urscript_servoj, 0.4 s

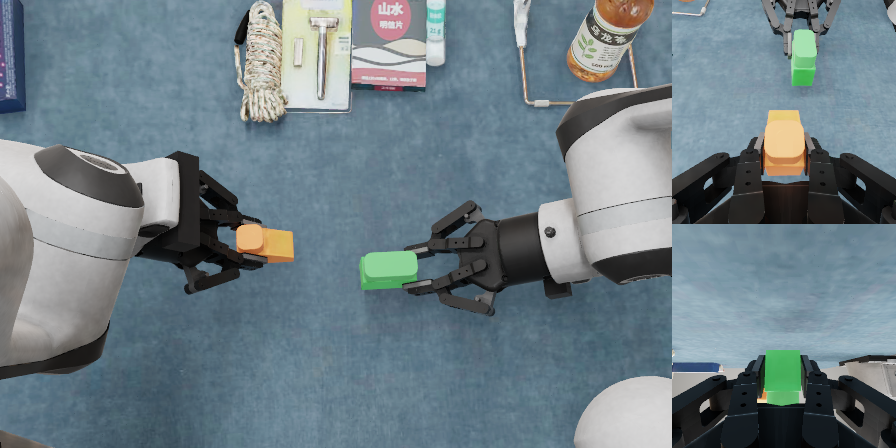R joints -60 27 56 -160 69 139 -33, 279 -63 54, -8 88 -47, -100 -10 0, 29. L joints -16 -12 15 -170 -72 138 103, 292 130 105, 6 -68 -73, -100 -9 0, 29. Camera 24 27 1001, 31 1 -95, 2 -100 0
servoj([-1.0400, 0.4797, 0.9722, -2.7922, 1.2048, 2.4197, -0.5726]) # right
rq_move(167) # right
servoj([-0.2879, -0.2010, 0.2626, -2.9654, -1.2609, 2.4022, 1.8056]) # left
rq_move(167) # left

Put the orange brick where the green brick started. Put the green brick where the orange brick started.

servoj([-1.1308, 0.3468, 0.8793, -2.8108, 1.0396, 2.2895, -0.5230]) # right
rq_move(255) # right
servoj([-0.1637, -0.1107, 0.3944, -2.9166, -1.1013, 2.2873, 1.9077]) # left
rq_move(255) # left
